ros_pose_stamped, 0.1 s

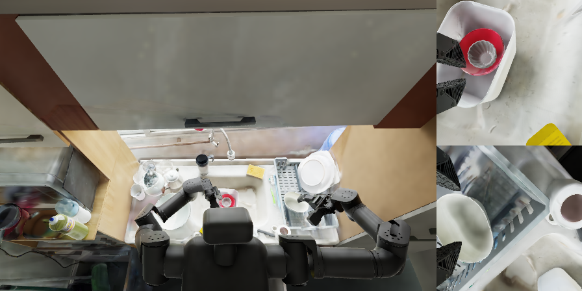R 316 -448 250, 22 23 -95, 67 67 32, 73. L 395 36 138, 7 -19 -98, -28 94 -20, 17. Camera -87 10 1509, 54 1 -84, 0 -100 -1
right_pose: {position: {x: 0.3161, y: -0.4479, z: 0.2504}, orientation: {x: 0.375, y: 0.913, z: 0.151, w: 0.061}}
right_gripper: {position: 0.0726}
left_pose: {position: {x: 0.3949, y: 0.0356, z: 0.1380}, orientation: {x: -0.146, y: 0.984, z: -0.101, w: 0.019}}
left_gripper: {position: 0.0173}

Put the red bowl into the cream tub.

right_pose: {position: {x: 0.3095, y: -0.4681, z: 0.2478}, orientation: {x: 0.375, y: 0.913, z: 0.151, w: 0.061}}
right_gripper: {position: 0.0735}
left_pose: {position: {x: 0.3979, y: 0.0334, z: 0.1359}, orientation: {x: -0.138, y: 0.985, z: -0.101, w: 0.019}}
